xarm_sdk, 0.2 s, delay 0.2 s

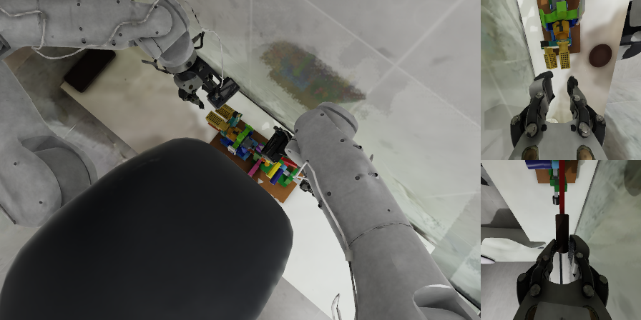R 350 -112 237, 5 -24 -97, 100 8 3, 23. L 333 228 172, -1 -37 -93, -100 6 -2, 25. Camera 156 -38 994, 14 12 -98, 65 -76 0
right.set_servo_cartesian([350.0, -112.3, 237.5, 177.9, 13.9, 93.8])
right.set_gripper_position(164)
left.set_servo_cartesian([333.1, 227.6, 171.7, -179.0, -21.6, -93.8])
left.set_gripper_position(178)

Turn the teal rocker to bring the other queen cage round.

right.set_servo_cartesian([349.1, -136.0, 205.2, 178.1, -2.3, 93.4])
right.set_gripper_position(90)
left.set_servo_cartesian([303.5, 273.3, 169.0, -179.3, -23.1, -93.7])
left.set_gripper_position(173)
